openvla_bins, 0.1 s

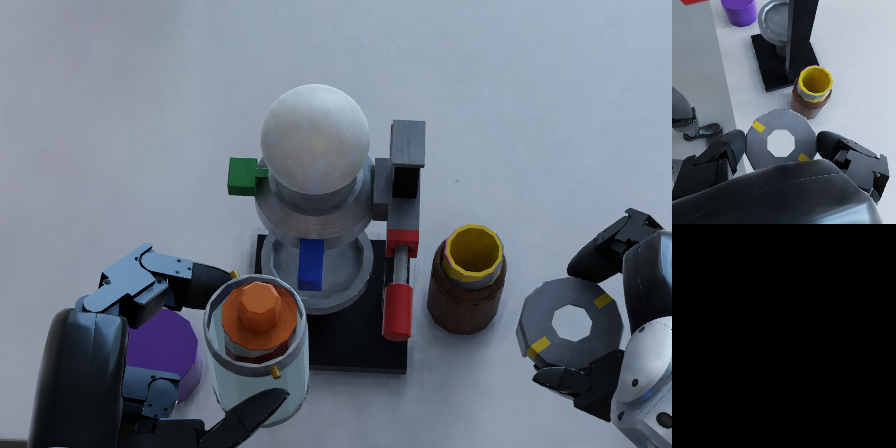R 142 59 831, -56 19 81, 32 -85 42, 61, tips -17 38 129, -19 110 126, -50 35 57. L -47 62 711, 91 -19 38, -36 -82 44, 51, tips 9 49 127, 11 110 134, 44 38 56. Camera 863, 0 -46 -89

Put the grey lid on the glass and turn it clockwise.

129 127 128 128 128 128 49 128 128 128 128 128 128 128 128 128 129 128 128 128 129 128 17 128 128 128 128 128 128 128 128 128
